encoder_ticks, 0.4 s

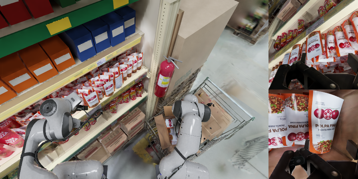R joints -13 61 -5 -108 130 163 -60, 481 -466 -314, 38 4 -92, 92 9 39, 80. L joints 3 -62 7 -160 4 126 7, 349 330 293, 47 1 -88, 3 100 3, 89. Camera -93 -9 1133, 57 -1 -82, -1 -100 1
1896,2743,1986,815,3523,3907,1360,80,2084,1338,2126,223,2092,3483,2128,89

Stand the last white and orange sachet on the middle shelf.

1896,2848,2002,942,3511,3932,1389,80,2084,1338,2126,223,2092,3483,2128,89
